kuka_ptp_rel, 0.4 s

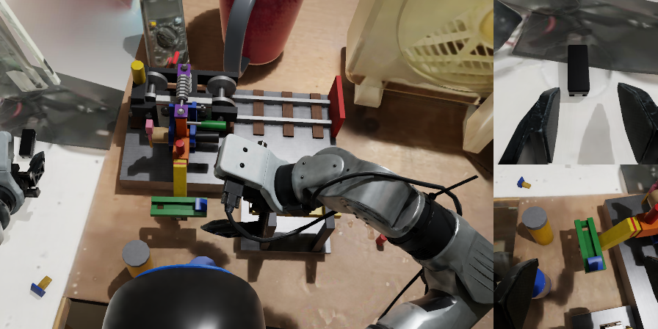R joints -78 -72 37 -25 87 59 27, 250 -24 144, 18 74 -64, 97 -22 1, 81. L joints -58 93 -75 -9 -100 0 13, 371 264 24, 86 -7 -50, -5 -100 4, 40. Camera -3 -2 716, 46 -10 -88, -5 -99 9

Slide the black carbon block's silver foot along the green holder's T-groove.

R: GRIP(81.6)
L: PTP_REL {A1 -0.57, A2 -4.84, A3 -0.06, A4 5.52, A5 1.19, A6 0.67, A7 -0.54}
L: GRIP(39.9)
